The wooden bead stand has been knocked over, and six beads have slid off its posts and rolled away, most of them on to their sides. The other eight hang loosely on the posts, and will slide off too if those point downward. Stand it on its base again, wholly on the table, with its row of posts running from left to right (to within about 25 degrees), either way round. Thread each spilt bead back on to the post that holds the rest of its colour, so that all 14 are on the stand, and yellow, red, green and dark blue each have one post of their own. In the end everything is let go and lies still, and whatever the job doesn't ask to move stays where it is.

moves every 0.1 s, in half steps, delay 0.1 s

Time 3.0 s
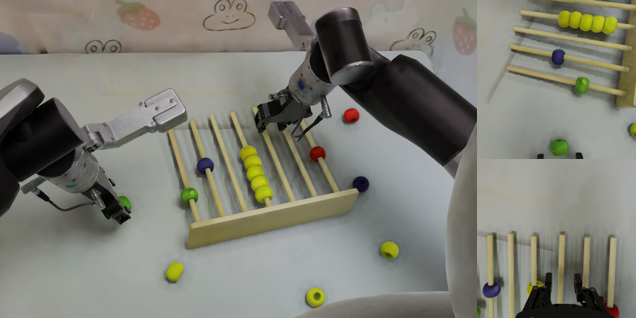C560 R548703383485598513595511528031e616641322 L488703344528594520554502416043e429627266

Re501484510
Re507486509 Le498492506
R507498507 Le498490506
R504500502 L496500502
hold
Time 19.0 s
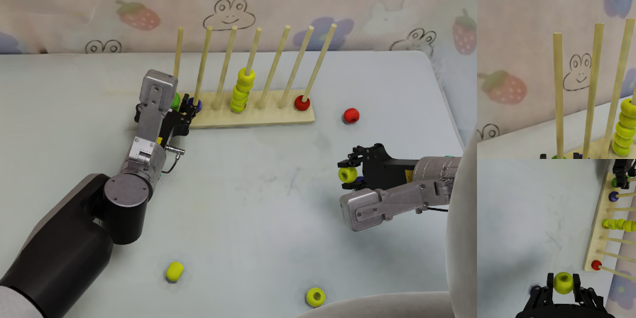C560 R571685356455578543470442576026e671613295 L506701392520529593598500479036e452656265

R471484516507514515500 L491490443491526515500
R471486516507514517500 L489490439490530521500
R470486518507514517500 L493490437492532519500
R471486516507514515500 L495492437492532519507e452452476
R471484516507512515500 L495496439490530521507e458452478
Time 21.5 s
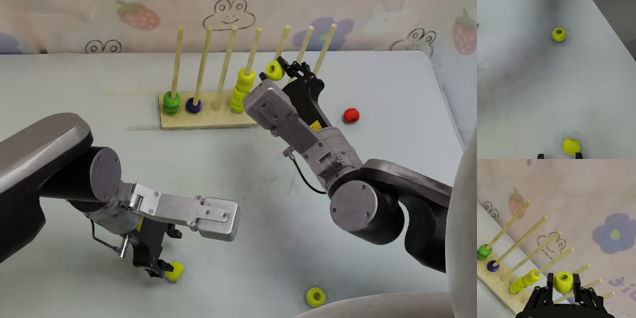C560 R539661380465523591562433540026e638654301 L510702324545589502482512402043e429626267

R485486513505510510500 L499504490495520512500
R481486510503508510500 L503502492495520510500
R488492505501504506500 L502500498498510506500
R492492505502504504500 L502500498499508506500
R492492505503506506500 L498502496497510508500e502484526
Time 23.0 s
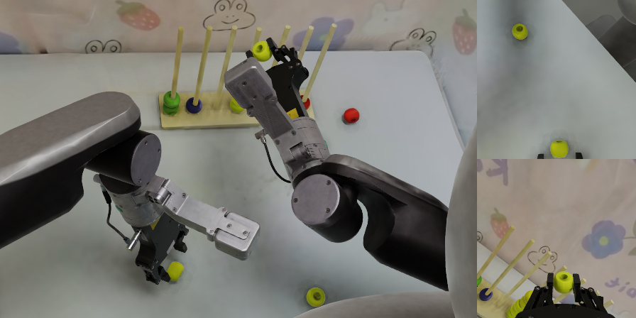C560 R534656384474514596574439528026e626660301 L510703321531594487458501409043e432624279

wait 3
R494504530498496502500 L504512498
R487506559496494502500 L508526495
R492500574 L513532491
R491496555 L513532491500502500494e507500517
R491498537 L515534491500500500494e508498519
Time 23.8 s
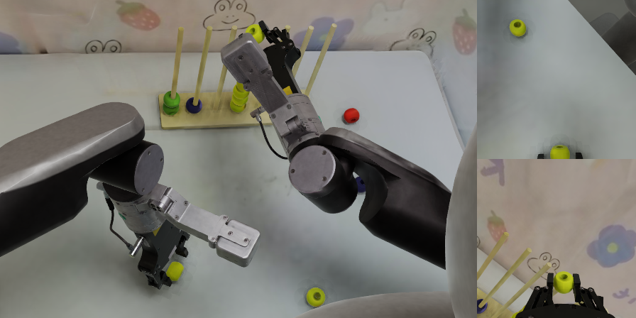C560 R532658395472515595573440532026e625657305 L512709320531594488458502409041e433625280

R498502520 L506518497498500502479
R505504508 L504506498498502500482
R512506505 L502500500500500500489
R515508507 L502500498500500500494
R514506505495502516500 L504484502504496496494
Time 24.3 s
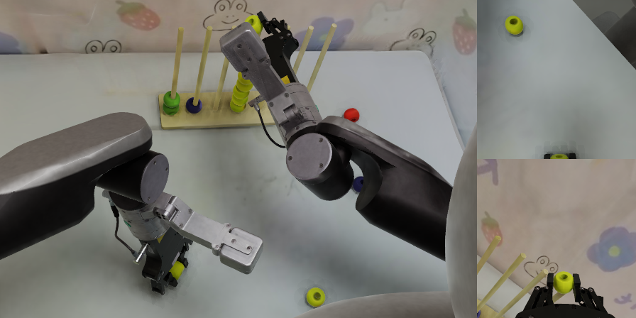C560 R532659398471515595574440531026e624656306 L512711319531594487458501409026e434625282

R510502503489504531500 L506470504511490493494e481472484
R508504501489506535500 L505460514517484491504e476470472
R504502500492504529500 L504460520519484492500
R502504500492504521500 L506468519515486491500
R502504502493504517500 L507476515511488493500
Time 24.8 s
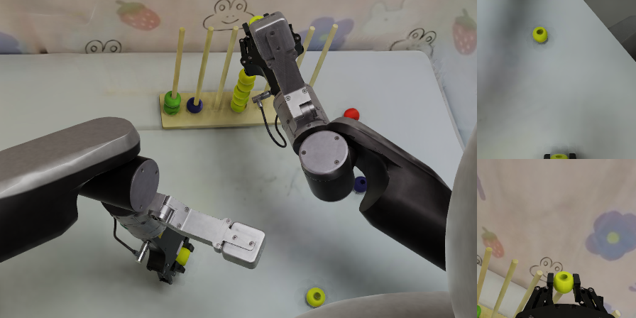C560 R534659399471514595587462533026e624660302 L514704323538593502469515406026e430620277

R502504502495502516500 L507482515509490493500
R502502500495502514500 L505484510508492495500
R502502500495502510500 L503488508506494497500
R502502500497502510500 L505490506504494496500
R502502500497502510500 L505490508504494496500
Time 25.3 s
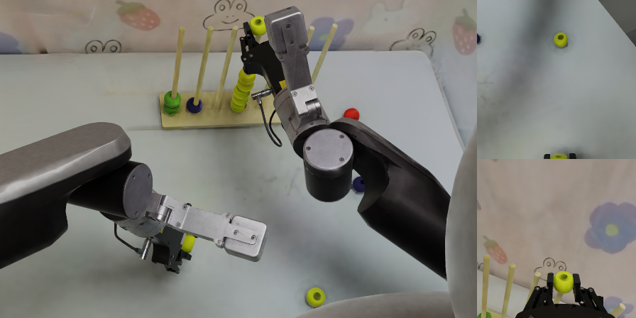C560 R534660399471515595591474532026e622662299 L516700327542590512477524406026e428619273

R502502500497502508500 L503490508504494496500
R502504500494502520500 L502494504
R502506500489504533500
R504508500492504521500e486516477
R502504500e491508487
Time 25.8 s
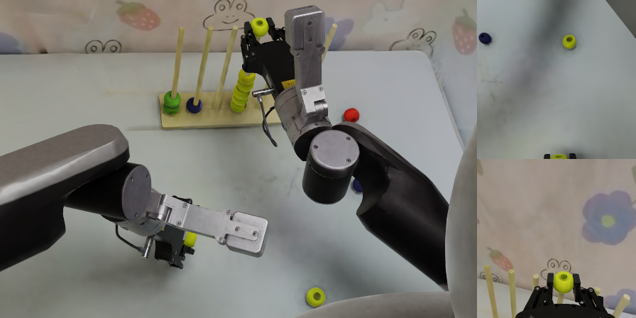C560 R534660399471514594595491531026e621664296 L516698328543589516481526405026e428619272

hold
hold
hold
R500510500497502508508
R500522500495502516500
R500550498483502507500
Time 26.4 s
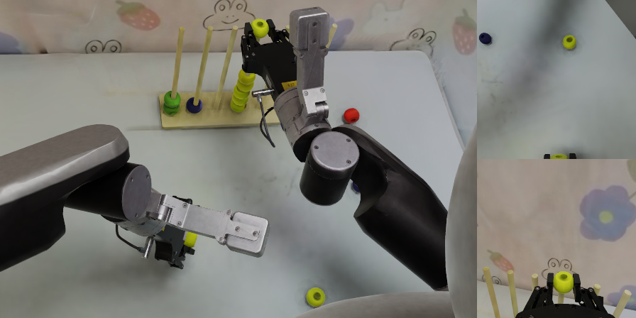C560 R534662399471514595595497530026e619665294 L516698328543589516481526405026e428619272

R502570498474502496500
R500572498471502492500
R502572500471500492500
R502558500471500492500
R502544500473502492500
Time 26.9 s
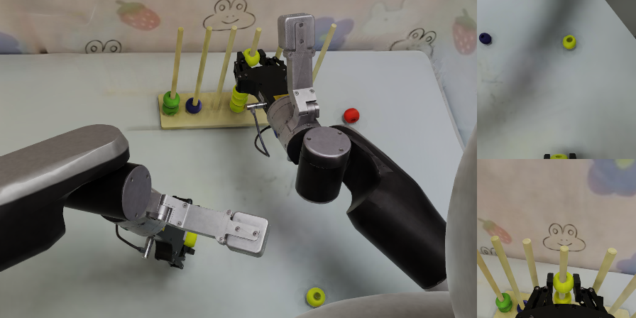C560 R534679398473538589596501529027e616666293 L516698328543589516481526405026e428619272

R500518504486502495514 L505490512506496497500
R500504502496500500509 L510482525513490493500
R514492477500500500505 L515474537517482489500
R528486452 L518470546521478486500
R550500454492500497500 L517474540521480488500
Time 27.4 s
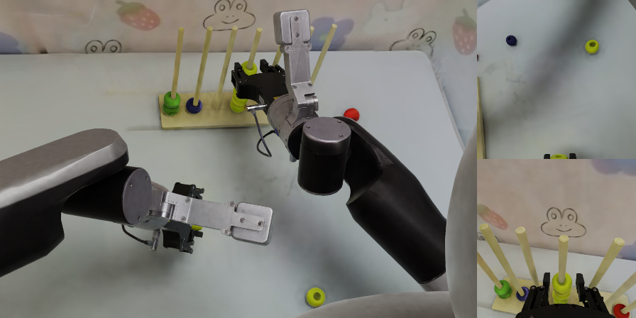C560 R536682395474546585596501529036e615666293 L519694335546584530492537408026e427619270

R565510469484502497500 L515480531517484489500
R574506480484504497500 L516480529515486489500
R545502488492502497500 L509488517508492495500
R546510500492502497500 L513486517511490493500
R560520505484502497500 L517478534517484489500
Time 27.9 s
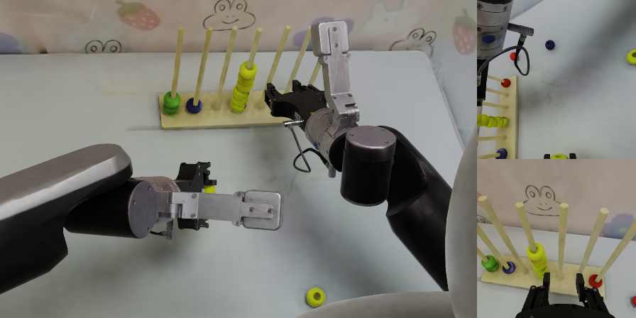C560 R549683389476556580596502528036e623667287 L522688343547574548508550414026e427621269

R561516511486502495500 L518482528513486489500
R559516515484502495507 L519478532517484487500
R563522517480502494507 L521472542521478486500
R547510518488504497505 L516484521513488491500
R541512515486504497500 L518482524513488491500
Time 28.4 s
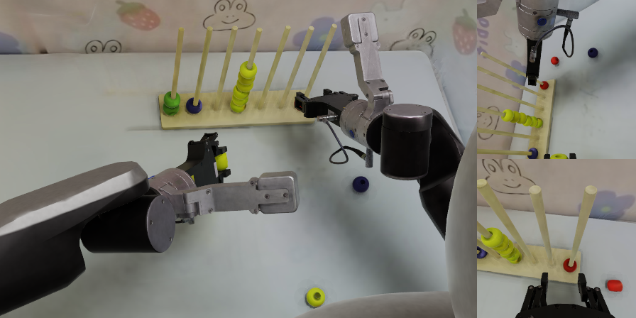C560 R564689391479568570596502526042e627666289 L526682353545560567527562426026e430627269

R547522516478502494500e519478534 L520470544521478486500
R552520520478504494500e522472544 L526468546523476484500
R554516523481504490500 L526472544523478484500
R545518518479502492500 L526470546523478484500
R539514517478504494500e500474542 L524470546523476484500
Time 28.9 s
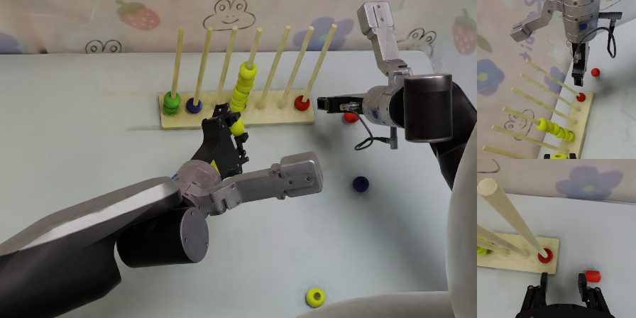C560 R575695394485582556597502524042e630661296 L530674365536539585548570448026e437638272

R533514515478504494500e512464549 L524466546525476484500
R535512515479502492500 L524468544523478484500
R531512513479502492500 L524466544524478482500
R527510510481504492500 L523468542521478484500e572554508
R519504510489502493500e517458538 L518482526513486491500
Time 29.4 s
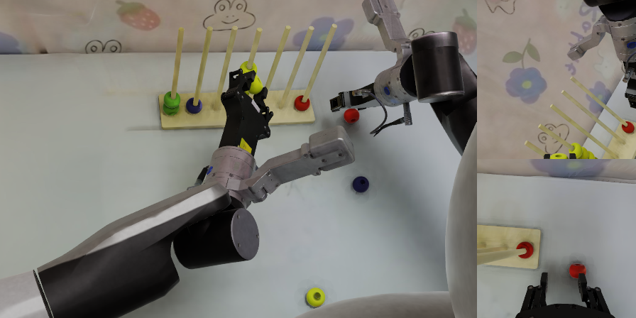C560 R582700395489592537598503521042e631653306 L535664377519513597567571477026e452653275

R515502507488500495500e513462533 L514484519513488491500
R520504506487502493500 L510480523515486491500
R517504507489502493500 L512484521513488491500
R504502504492500497500e506470523 L509488515509492493500
R506502502494500498500e510468521 L507490511509492493500
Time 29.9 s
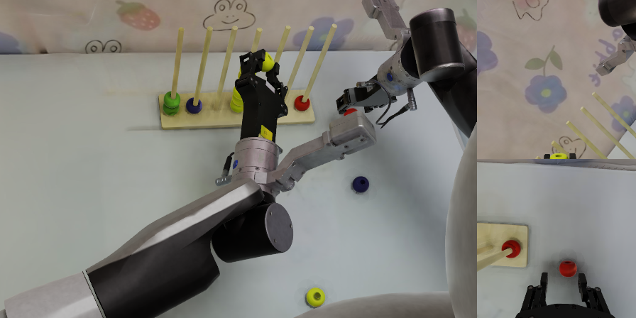C560 R585702396493596526598502519042e632646314 L537659383508500600574567494026e463660277

R512500505494500496500 L507488509510492495500
R510502503492502495500 L509492509508492495500
R506502502492502497500 L507490509506492495500
R504502502492500497500e506464521 L507490509506492495500
R506502502492500497500e510458523 L505490510508492495500
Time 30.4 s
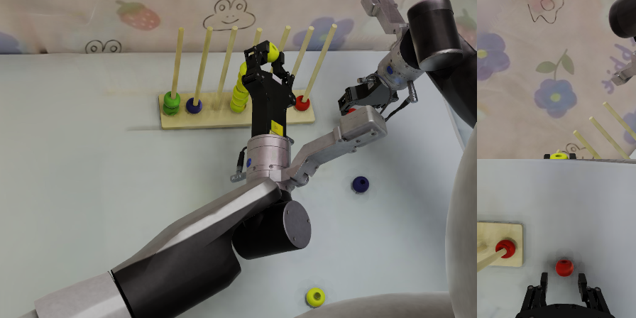C560 R586703396495598518598502518042e632641318 L538656386499493600577563505026e470662278

R513496507 L505494506506496497500
R506498504 L504498502
hold
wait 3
R502514504 L500502528510500501500
R499530506 L497504558520500502500
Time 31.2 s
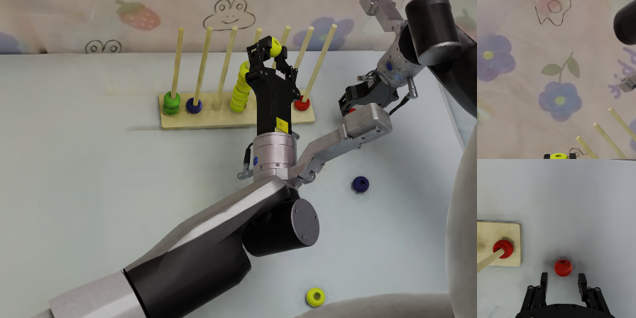C560 R588704397496598517598500518042e632636321 L539655389497486599578561511026e475663280

R496532502500502500500 L495506560518498502500
R496532500500502500494e501486508 L496504542522498502500
R498534502500500502494e501480512 L499504532530500501500
R509518507500500498479 L498512518518500502500
R506506502500500498482 L496512506
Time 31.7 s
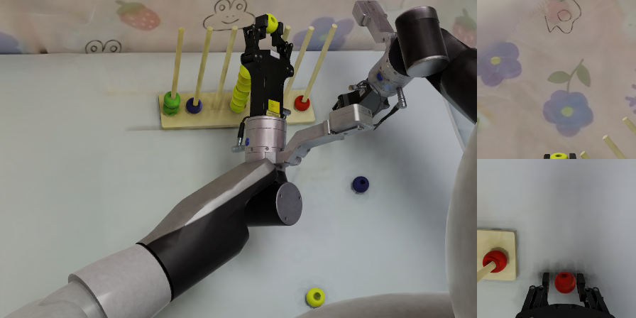C560 R587711398496598517598501517035e632635321 L538656399496467594578558523026e480662285

R498500500500500500489 L492506499
R498498500500500500494e505478510 L488506499
R498486500506502504494e528476502 L488506499499504488500
R504474502514504505494 L492502497500510474500
R498466498521506512504 L494504499500510472500
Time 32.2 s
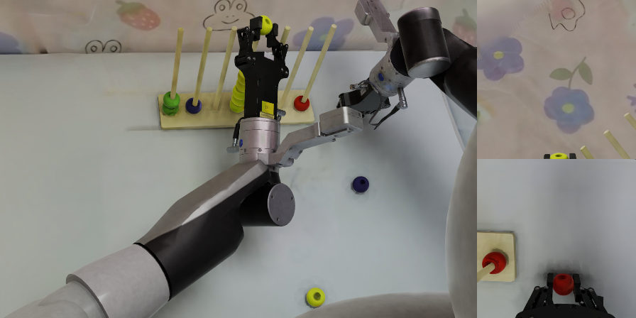C560 R587710398495598520599502516026e635632321 L536658399497466594582553522026e480662285

R495466494523506516500 L494504499500508476500
R499476492519506514500 L496504500498506482500
R497482492515506509500 L496506500497504486500
R493484491511504509500 L498506500499504486500
R493486493509502509500 L498506502499504488500
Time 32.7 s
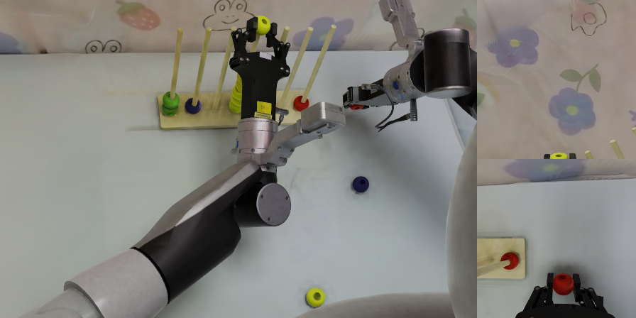C560 R586702398487591538599509512026e646633314 L535657398496467594592536516026e480662284

R495490494509502507500 L498506502499504492500
R495490494507502507500 L498506500499504492500
R495492494505502506500 L498506500499502492500
R496496496504502504500 L496508500499506484500
R497502494 L496508500498510474500
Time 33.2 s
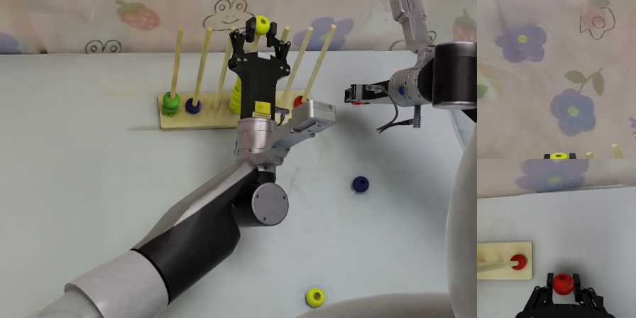C560 R585698398483587546599513511026e650633311 L535658398497467594596527513026e480663283

R496504496 L496508500499510470500
R496502496 L496508500501510470500
R496502496 L498506500500506482500
R496504496
R498504496
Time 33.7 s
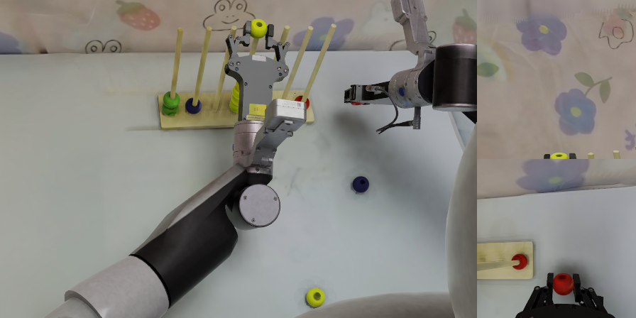C560 R585698398483587546598514511026e651633311 L534659398497468595600506505026e481664281

hold
hold
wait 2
R496494500504502502500 L500514500501502492508
R494488499508502505500 L500526500502506482500
R494486496509502507500 L502554500485504489500
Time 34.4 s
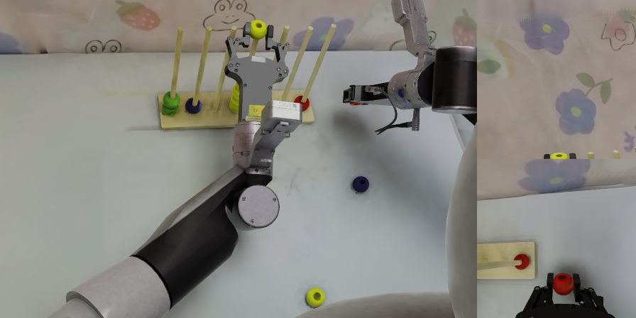C560 R584697398482586548598515510026e651633310 L534660398497467594600501504026e481664281

R494482498513504507500 L500570500470500497500
R496488498510504505500 L500552498478500500500
R495488494509504507500 L498538498476500500500
R492480497515504509500 L498542500466500499500
R493480493517504509500 L498522498480500500514
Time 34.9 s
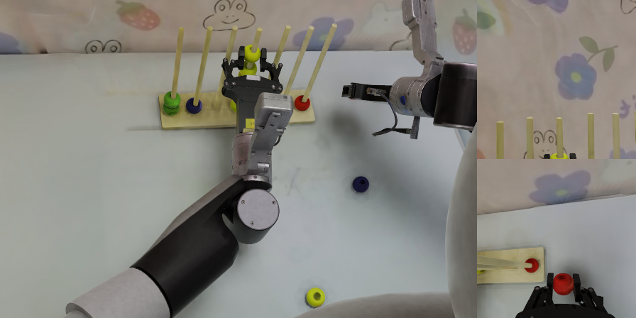C560 R582693398478579558597520509026e655634306 L535674398497491599600498503027e481665278

R493482493515506509500 L498504500496500500510
R491482493515506509500 L500498472500500500505
R491480493515504509500 L503492444
R493484493513502509500 L510500429496508504500
R494488496511504507500 L514506427494514505500
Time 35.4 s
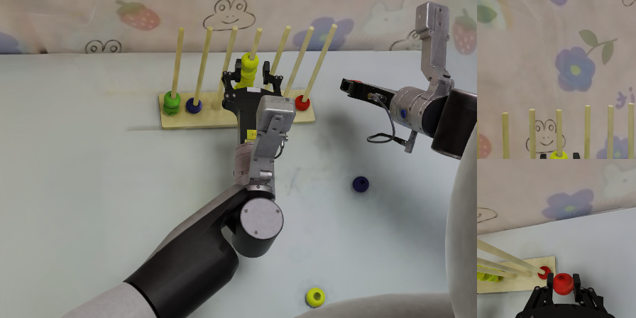C560 R579687397474567570596528508026e658635302 L535675391498496600600498502036e478666273

R496488496509504507500 L514508427494516505500
R496492496506502504500 L510506449494512503500
R498492498506502502500 L510510451494510505500
R496488500510504505500 L517514439494514505500
R494488498509504507500 L520520429494516505500
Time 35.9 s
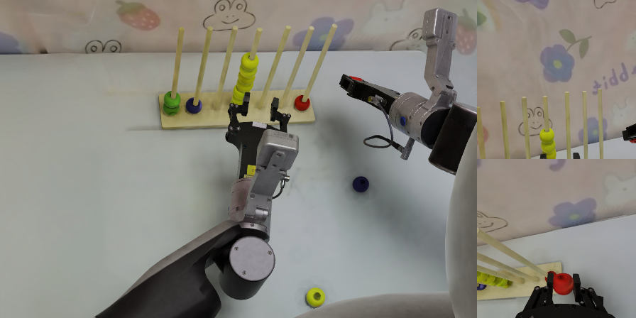C560 R578684396473559576594532508026e659635299 L539676376509502600600502491036e468666264

R496494496506502504500 L512514451496510506500
R496492496506502502500 L514516453494510505507
R496488498510502505500 L519520441494514505507
R494488498509502507500 L522526432492516505505
R498496496506502504500 L514518453494512503500
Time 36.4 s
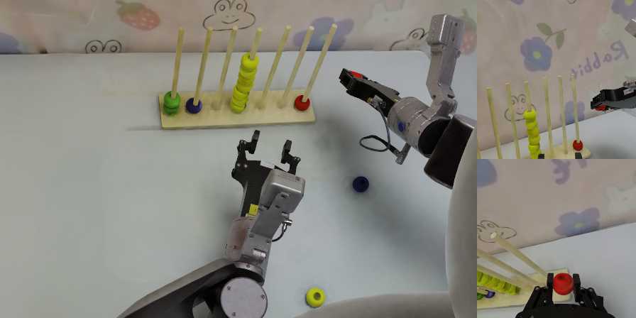C560 R577680396472551581593536509026e660637298 L544680361521508598598505479042e462663258

R496494496508502505500e497514490 L514518453496512506500
R494488496510504505500 L519524441493516507500
R490490495509504507500 L521530436491516507500
R490486495511504507500 L521528440491518507500e480488472
R490484495511504509500 L523530436489522507500
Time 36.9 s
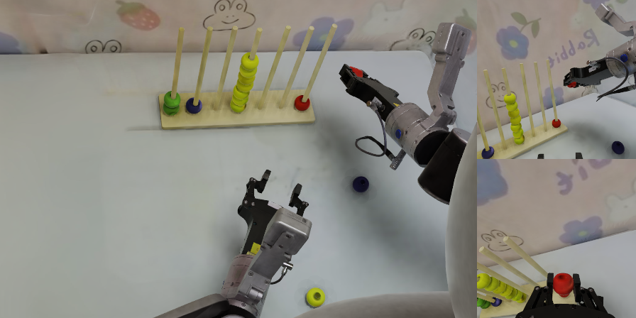C560 R576677396473542586591540510026e659639295 L549686347533515593594508466043e456661253

R491492493507502507500 L512524453492514505500
R491490493509502507500 L514524455491516507500
R490484495515504509500 L521528446489522509500
R487484493515504509500 L517530443489524509500
R487486491513504509500 L514528447489524509500
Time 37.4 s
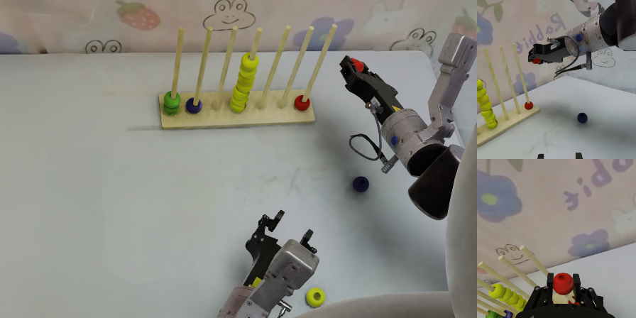C560 R574672395473529592589545512026e659641294 L554693333548526584585510449043e450657250

R489482493515504509500 L514526455487526509500
R489484493515506509500 L513522461487526509500
R491486493515506509500 L509520467489524509500
R491486493513504511500 L509520469489524509500
R490484495513504511500 L506518472491524509500
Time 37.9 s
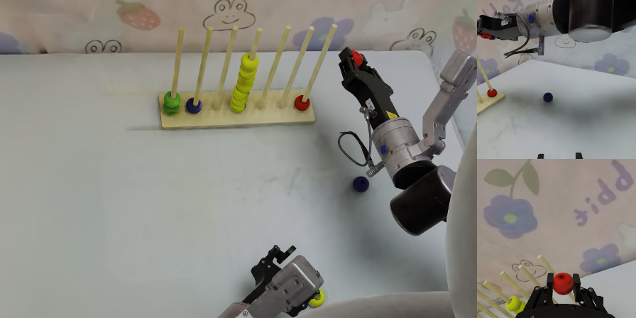C560 R571665394476512596585551515026e656646293 L558699322563539567570508429043e444652252

R490482495515504509500 L506516476491524509500
R490484495515506509500 L504514478489524509500
R490486495515506509500e477528490 L504512480489524509500
R492496497508502505500e485520491 L501506492496512506500
R496496498506502504500 L500504496496510506500
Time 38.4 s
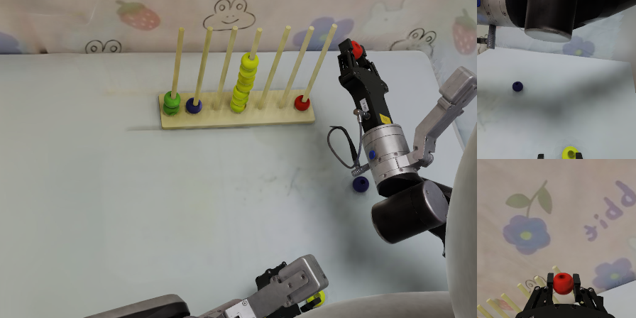C560 R569660393479496598581555520026e651651292 L560703315572549548553505415043e441648257

R498486500509504507500 L501508488492516505500
R496488500509504507500 L501506492494516505500
R498496500504502504500 L498506498498508504500
R498496500504502504500 L498506498498508504500
R498490500508504505500 L501508494496512506500
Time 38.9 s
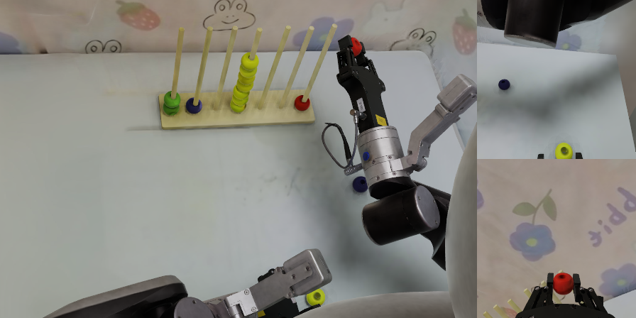C560 R568657393481488598579558522026e649653291 L561704312575555536542502409043e440647260

R498488498510504505500 L498506496496512506500
R498492498508504505500 L500504496496510504500
L500504500498506502500
hold
R502504502
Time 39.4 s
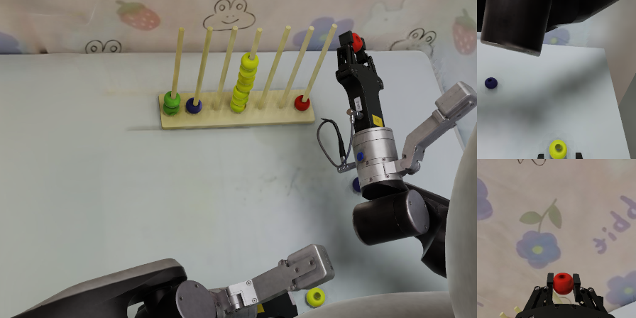C560 R567654392484482597577559524026e646655291 L561705311576558529536500407043e440646263

R502504502
hold
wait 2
R497504530498500502500 L512510505
R493508560 L523518510
R493500564498500500500 L523516510
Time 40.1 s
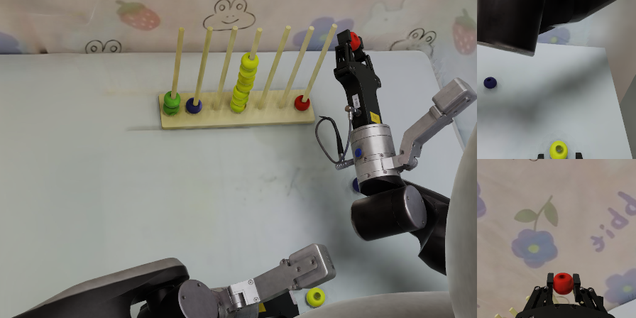C560 R567656396484484597577560522026e645655292 L563707312576558529536500407043e441647264

R494498546 L523516510500500502494
R493498534 L525520510500500502494
R493504517 L518512505500500500479
R492504503 L506504502500500500482
R488506497 L500500502502500500489
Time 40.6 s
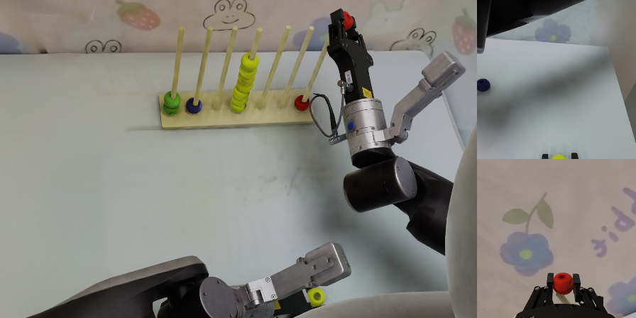C560 R566657405484485598577560522026e640656297 L568710314576558529536500407029e446651266

R484508497 L500500502502500500494
R486506497501502484500 L495474510502494504494
R490504497505504468500 L492448519503488506494
R492500499505502468500e500500502 L489436535507486507504
R496502500504502474500e500500498 L484444547507486509500
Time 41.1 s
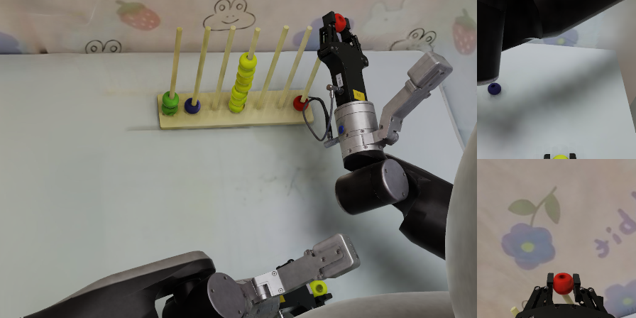C560 R563658405484485598585548521026e639656298 L567704317572560534541503409026e446651266

R500504500504504478500 L484446551507486509500
R498504500501502484500 L491460535506490504500
R498502500501502486500 L491468531504492504500
R498502500501502486500 L489474533503492506500
R498502500501502486500 L491472533506492504500
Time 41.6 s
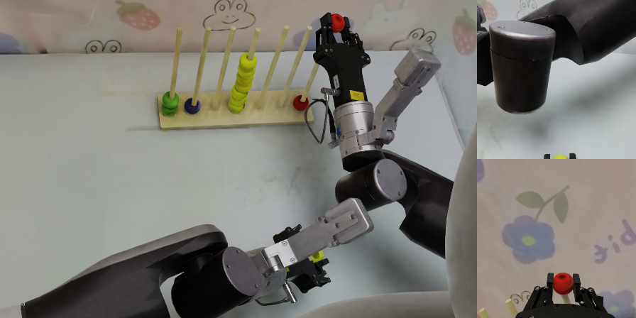C560 R563659405484485598593532520026e639655298 L562694328563564544550511414026e447652269

R498502500501502488500 L494478526504494502500
R498502500501500492500 L494482520502494502500
R498502500501500494500 L495486518502496502500
R500502500501500492500 L497488514502496502500
R500502500501500494500 L497490514
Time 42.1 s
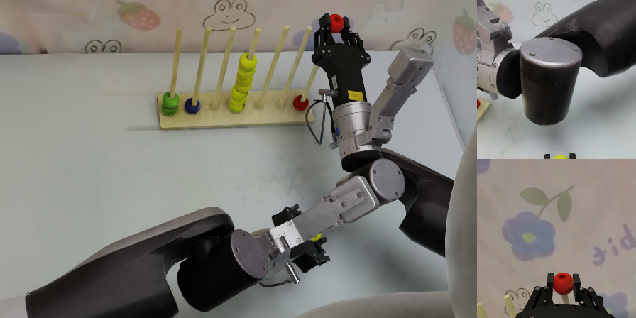C560 R563659405484485598595525519026e639655299 L561691332559565548553513417026e449652270

R500502500501500494500 L499488512502498500500
L497490510
R498504500504502480500 L498494506
R498506498507506466500 L500496502
R498504500504504478500
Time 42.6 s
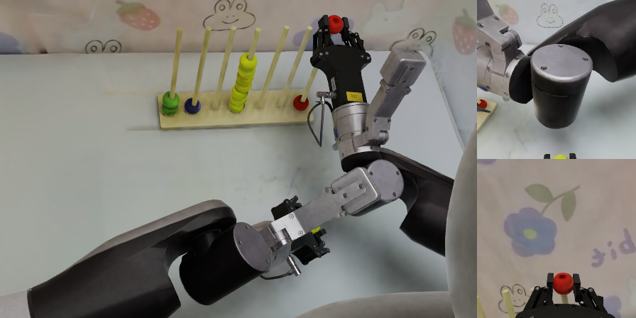C560 R563659404484485598597514518026e639654299 L560689334558565549554514417026e449653271

R498502500501500494500
hold
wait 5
R500514500501500490508 L495496508502496502500
R502526500503502482500 L493490515502496504500
R504550498489502485500 L494486520504496504500
